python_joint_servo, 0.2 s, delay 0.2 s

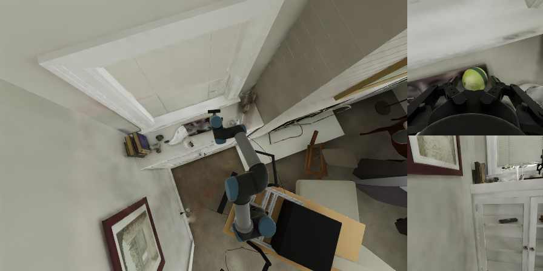R joints -233 -42 76 -143 -93 10, 587 -577 41, 15 -30 -94, -89 -45 0, 85. Camera 513 -188 1393, 7 -17 -98, -92 -38 0
arm.servo_j([-4.063, -0.738, 1.331, -2.502, -1.631, 0.173])
arm.gripper.move(0.085)

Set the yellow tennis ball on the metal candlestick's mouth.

arm.servo_j([-4.064, -0.736, 1.327, -2.503, -1.630, 0.172])
arm.gripper.move(0.045)
